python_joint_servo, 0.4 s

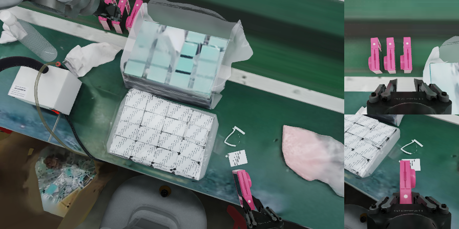R joints -124 46 43 136 27 -42 -9, 249 -234 67, 50 29 -82, 48 -88 -2, 23. L joints -43 -44 108 -82 -142 30 -29, 637 308 163, 41 0 -91, 2 -100 0, 36. Camera 276 2 755, 21 7 -98, 31 -95 -1
right.servo_j([-2.166, 0.795, 0.752, 2.381, 0.476, -0.725, -0.162])
right.gripper.move(0.023)
left.servo_j([-0.747, -0.776, 1.886, -1.436, -2.482, 0.532, -0.506])
left.gripper.move(0.036)

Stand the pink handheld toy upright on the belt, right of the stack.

right.servo_j([-1.934, 0.908, 0.595, 2.326, 0.512, -0.605, 0.043])
right.gripper.move(0.010)
left.gripper.move(0.037)
